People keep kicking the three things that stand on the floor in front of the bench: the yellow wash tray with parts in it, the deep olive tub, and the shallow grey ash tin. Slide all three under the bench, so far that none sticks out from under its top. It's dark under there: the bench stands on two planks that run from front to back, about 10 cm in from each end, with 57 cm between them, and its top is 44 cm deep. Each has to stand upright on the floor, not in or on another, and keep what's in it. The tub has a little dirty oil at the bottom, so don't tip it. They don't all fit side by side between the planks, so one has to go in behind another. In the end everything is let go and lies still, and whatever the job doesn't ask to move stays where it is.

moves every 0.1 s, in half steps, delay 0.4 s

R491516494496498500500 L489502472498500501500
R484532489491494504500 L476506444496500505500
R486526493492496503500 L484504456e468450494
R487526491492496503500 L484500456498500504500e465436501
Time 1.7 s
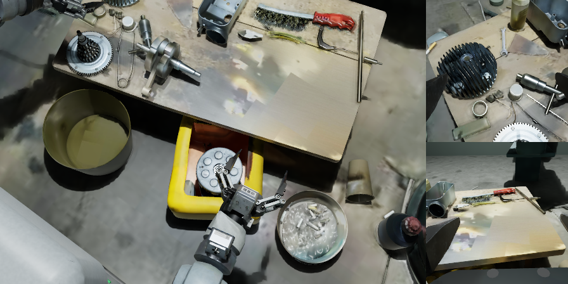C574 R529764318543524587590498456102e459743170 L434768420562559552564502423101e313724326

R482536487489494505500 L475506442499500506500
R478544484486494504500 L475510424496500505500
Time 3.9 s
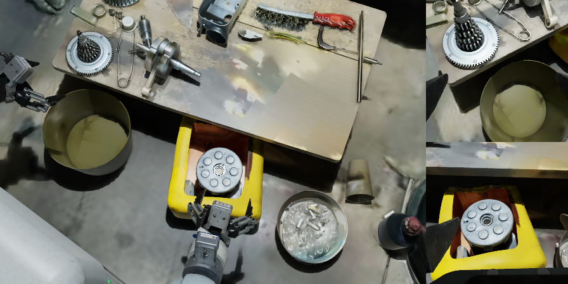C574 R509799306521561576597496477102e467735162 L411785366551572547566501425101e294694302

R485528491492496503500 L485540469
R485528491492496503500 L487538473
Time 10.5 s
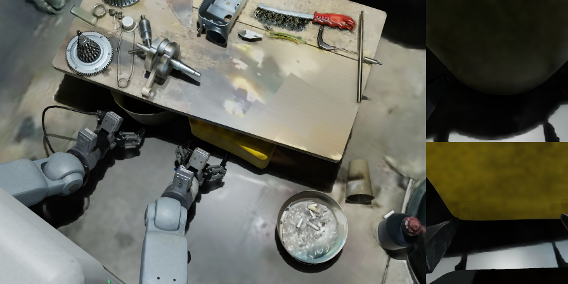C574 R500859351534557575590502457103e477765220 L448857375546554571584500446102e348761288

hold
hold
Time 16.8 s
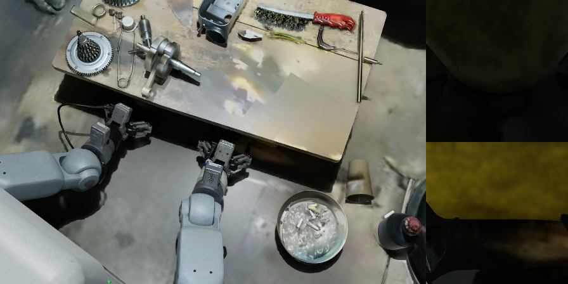C574 R514854356526555579595501468103e497760221 L451856381539551577589501454102e353762300

R507458455486490504500 L484478472495502503500
R518446446488490503500 L481472467493502504500e457482499
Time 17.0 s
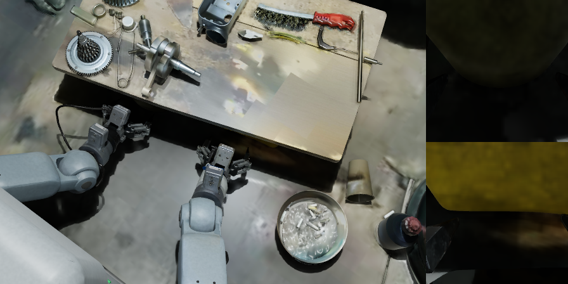C574 R514850348524560577595500469103e499758215 L449854378538553576589501454102e351761299

R510458467494492502500 L489480479
R510466467491490501500 L491474479496502500500
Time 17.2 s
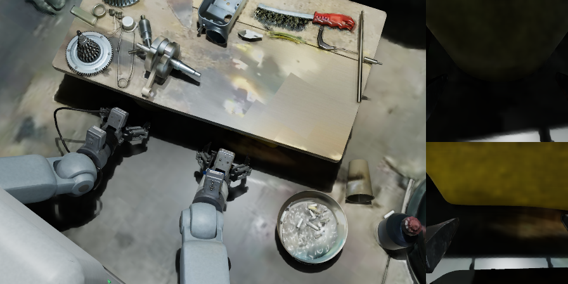C574 R512848346522562575596501472103e502756209 L449853376538554575589501454102e348760298

R521468451487486501500 L484472475494504502500
R537462443487484501500 L479466475493504504500
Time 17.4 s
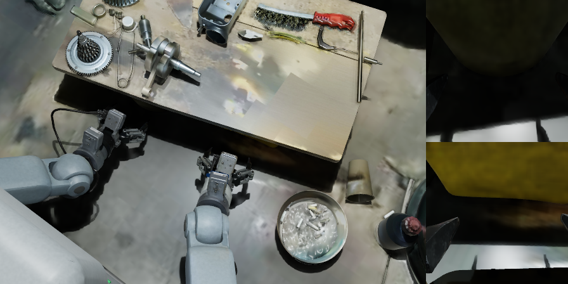C574 R514844341519566573597501474103e505753206 L447851374538556574589502454102e345759298

R524474463493488500500 L488474484
R532482468494486499500 L490472488496502500500
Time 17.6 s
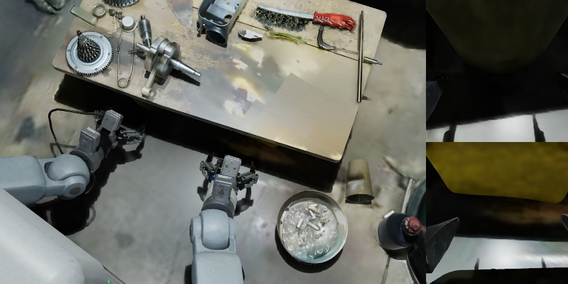C574 R514840337515569571598501478103e510748201 L446848371538558572588501453102e341757298

R540488458493482500500 L479472482494504502500
R565490446491480497500 L475464483495504503500
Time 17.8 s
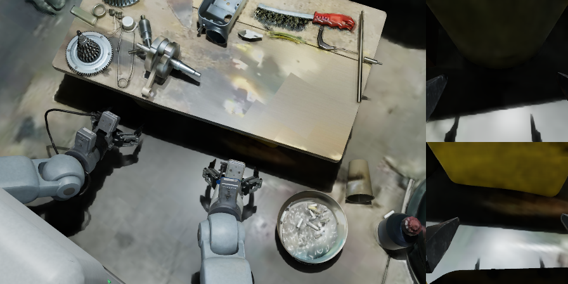C574 R518837330510573568599501484103e515744197 L443846369538560570587502452102e338756298

R542494466493486497500 L486474485
R547498465492488495500 L484476489498504501500
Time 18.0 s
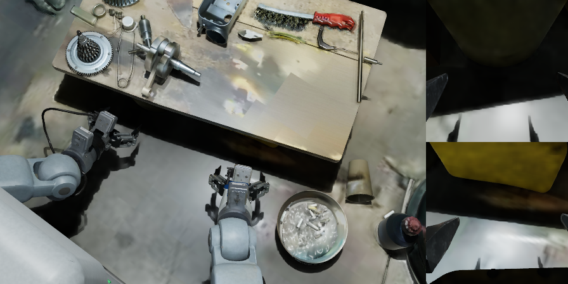C574 R519835328506574567599501489103e519739195 L443843367538561569587501451102e335754298

R546500456492482498500 L472476487497506502500
R570500446491480497500 L464472488495508503500
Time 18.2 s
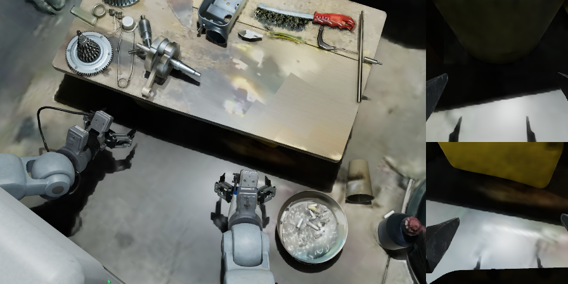C574 R523834324503575566600501495103e522735193 L441841366539563568586501450102e332752298

R553500464493486497500 L479480490497506502500
R548500464493486497500 L475482495498506501500
